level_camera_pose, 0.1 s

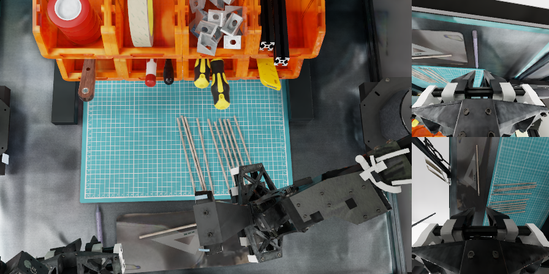R 92 677 -9, -25 97 -5, -18 0 98, 30. L -187 720 -65, -5 93 37, -99 0 -14, 20. Camera 791, 5 98 19, 100 -5 0
R523669248475597495482500598030 L453680234495593537401500486020

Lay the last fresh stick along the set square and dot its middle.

L451675235496593537401501487021
